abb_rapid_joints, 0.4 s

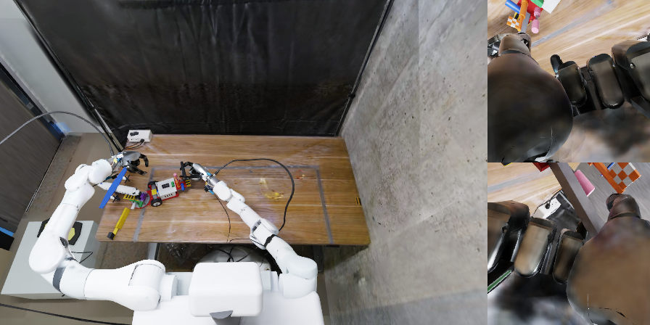R joints -14 10 -49 -29 -3 27 -7, 625 276 166, -6 96 -29, -100 -5 2, 35, tips -30 -138 240, -27 -183 241, -7 -144 142, 13 -146 138, 32 -150 128. L joints -101 88 166 -92 -12 -14 -28, 562 415 307, -5 -33 -94, 99 14 -10, 33, tips -34 147 232, -34 189 233, -12 152 144, 5 158 133, 24 162 123. Camera -106 -29 1373, 55 -2 -83, -2 -100 2
T_ROB_R: MoveAbsJ [-13.6,9.6,-48.6,-28.7,-2.7,26.6,-6.6], vmax, fine, tool0;
T_ROB_R: g_MoveTo 35.0;
T_ROB_R: Set_thumb [-29.6,-138.3,239.6];
T_ROB_R: Set_index [-27.3,-183.2,240.8];
T_ROB_R: Set_middle [-7.5,-144.1,141.8];
T_ROB_R: Set_ring [12.5,-146.0,137.6];
T_ROB_R: Set_little [32.2,-149.6,128.1];
T_ROB_L: MoveAbsJ [-100.8,88.1,165.8,-91.7,-12.0,-13.6,-28.5], vmax, fine, tool0;
T_ROB_L: g_MoveTo 33.4;
T_ROB_L: Set_thumb [-34.1,147.1,232.2];
T_ROB_L: Set_index [-34.4,188.9,232.8];
T_ROB_L: Set_middle [-12.3,152.4,143.9];
T_ROB_L: Set_ring [5.3,158.4,133.0];
T_ROB_L: Set_little [24.1,162.5,123.1];

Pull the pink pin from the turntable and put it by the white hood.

T_ROB_R: MoveAbsJ [-13.5,9.7,-48.6,-28.4,-2.8,26.5,-6.5], vmax, fine, tool0;
T_ROB_R: g_MoveTo 38.6;
T_ROB_R: Set_middle [-7.4,-144.1,141.9];
T_ROB_R: Set_little [32.1,-149.7,128.0];
T_ROB_L: g_MoveTo 35.3;
T_ROB_L: Set_thumb [-34.0,147.4,232.1];
T_ROB_L: Set_index [-34.3,188.4,232.7];
T_ROB_L: Set_middle [-12.2,152.3,144.0];
